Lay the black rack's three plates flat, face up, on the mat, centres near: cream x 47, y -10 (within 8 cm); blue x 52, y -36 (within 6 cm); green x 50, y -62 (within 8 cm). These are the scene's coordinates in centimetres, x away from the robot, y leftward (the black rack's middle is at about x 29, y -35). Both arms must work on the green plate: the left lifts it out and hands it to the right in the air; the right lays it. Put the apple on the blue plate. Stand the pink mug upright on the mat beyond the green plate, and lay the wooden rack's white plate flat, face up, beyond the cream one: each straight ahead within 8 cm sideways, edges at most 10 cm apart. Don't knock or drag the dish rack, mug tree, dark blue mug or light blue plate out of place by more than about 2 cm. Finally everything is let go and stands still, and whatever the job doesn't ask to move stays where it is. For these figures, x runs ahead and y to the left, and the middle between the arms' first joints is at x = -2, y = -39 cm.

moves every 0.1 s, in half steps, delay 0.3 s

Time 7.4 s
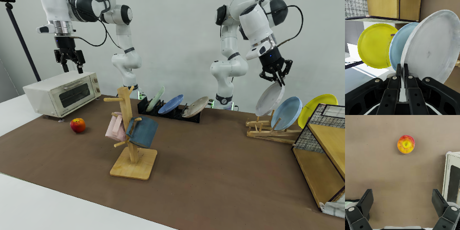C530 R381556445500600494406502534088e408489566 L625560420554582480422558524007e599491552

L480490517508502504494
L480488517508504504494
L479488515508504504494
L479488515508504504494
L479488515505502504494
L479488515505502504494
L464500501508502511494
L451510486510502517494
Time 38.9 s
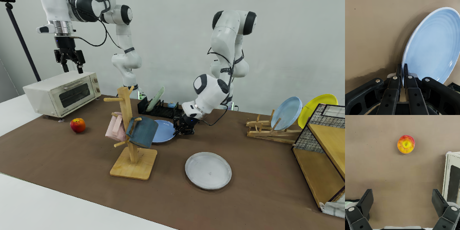C530 R381556445500600494406502534088e408489566 L504627418444581516421442521015e582500491

L543396498
L567378528502500489500
L589374559501500477500
L601400585500500470500
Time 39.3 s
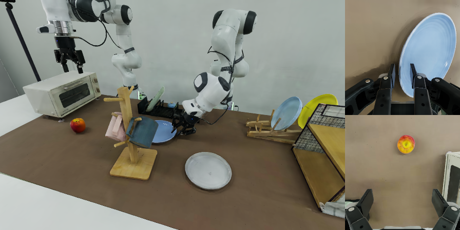C530 R381556445500600494406502534088e408489566 L504621415443581514422441523030e583498494

L606426601500500466500
L605450607500498466500
L587472590502498472500
L585476587499498471500
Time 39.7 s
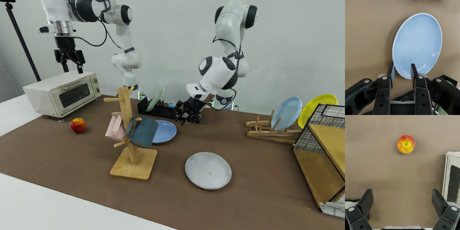C530 R381556445500600494406502534088e408489566 L512605419450586512418449525030e588492506

L583476588499498468500
L590470593498498467500
L577474580499496471500
L581472582497496472505
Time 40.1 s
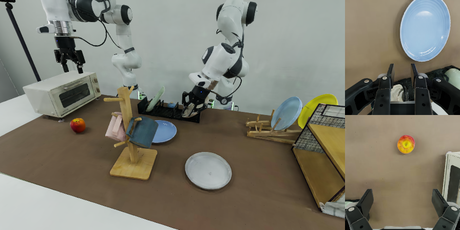C530 R381556445500600494406502534088e408489566 L521600428460591509413459526030e593489520

L588472584497496468505
L595470590497496465500
L584476575498494470500
L588474574495494469500
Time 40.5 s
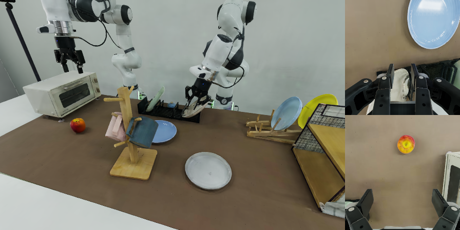C530 R381556445500600494406502534088e408489566 L527596437469595507409468528036e597488532

L594474575494494467500
L603472581494494465500
L590478566495492469500
L591484565495492469500
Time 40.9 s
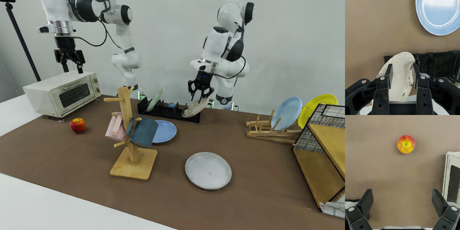C530 R381556445500600494406502534088e408489566 L534591446479598505407479529036e601489545

L589492561495492469500
L588498560495492469500
L583498553493492470500
L577498545493492473500
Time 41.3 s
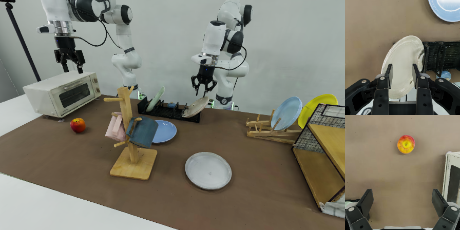C530 R381556445500600494406502534088e408489566 L542587455489599503405489530036e604492556

L567500535495492476500
L560508525496492481500
L553516518498492484500
L549522514499492486500
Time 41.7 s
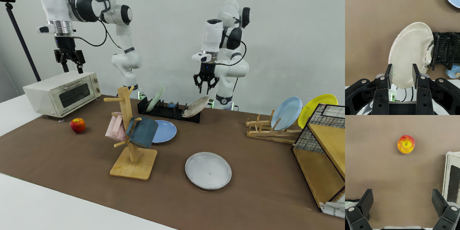C530 R381556445500600494406502534088e408489566 L547586461497600500405497530036e606495563

L547526510499492486500
L543526508498492487500
L541526505498492487500
L538520502496492488500
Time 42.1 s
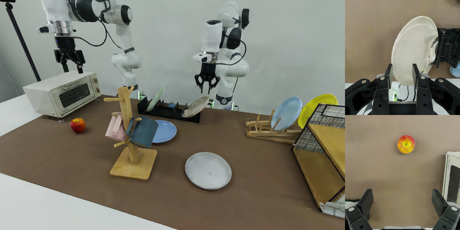C530 R381556445500600494406502534088e408489566 L549588463498600500405498530036e606496566

L536514499495492489500
L535510497495492489500
L534508495495492489500
L534506495495492489500
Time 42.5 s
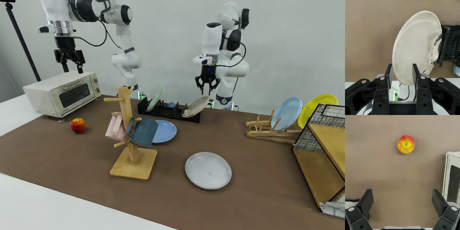C530 R381556445500600494406502534088e408489566 L550591464499600501404499530036e606496566

L534506495495492489500
L534506495495492489500
L534506495495494489500
L534506495495494489500
L528506497496494491500
L523504498497494492500
L522504499497496492500
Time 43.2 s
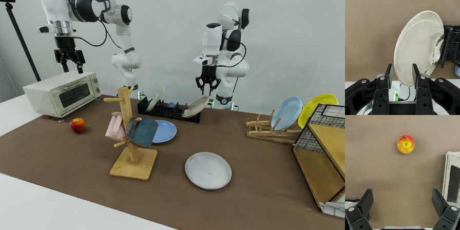C530 R381556445500600494406502534088e408489566 L551591464501600501404501529036e606496566

L522504499497496492500
L522504499497496492500
L522504499497496492500
L523504498497496492500
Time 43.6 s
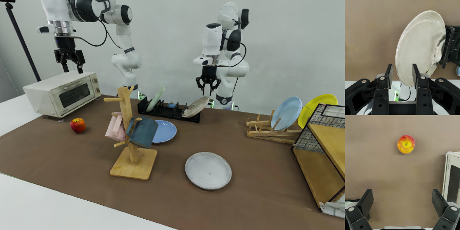C530 R381556445500600494406502534088e408489566 L551591464501600500404501528036e606497567

L523504498497496492500
L519502499496496495500
L514502499496496495500
L514502499
L513502498
L513502498
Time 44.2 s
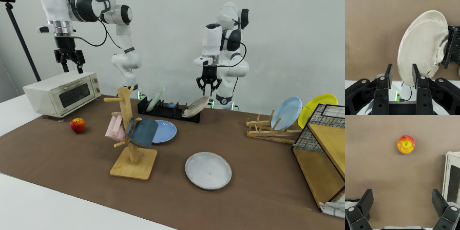C530 R381556445500600494406502534088e408489566 L553591464503600500404503528036e606497567

L513502498
L513502498
L513502498
L512502499
L507500500
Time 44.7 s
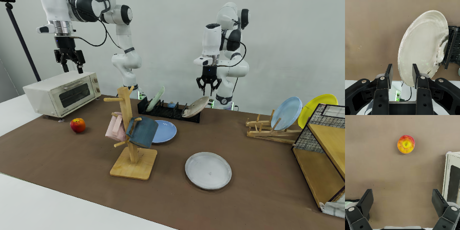C530 R381556445500600494406502534088e408489566 L553591464503600499404503527036e606497568

hold
hold
hold
hold
